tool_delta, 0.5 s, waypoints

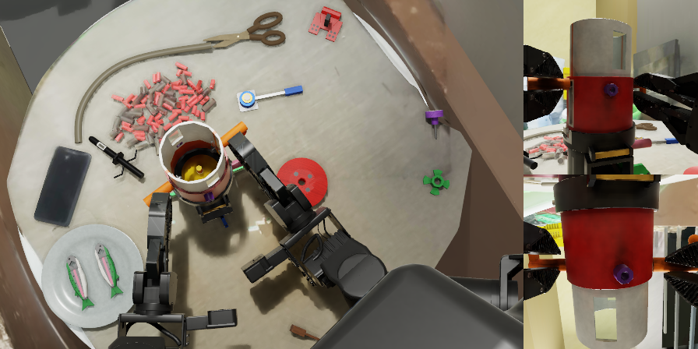R -40 848 242, -62 -24 75, 15 -97 -18, 16. L -155 844 144, 3 1 100, 0 100 -1, 16. Camera 1005, 0 98 22, 100 0 0

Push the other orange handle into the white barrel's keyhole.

R506502489500485497484 L488501508500516502484
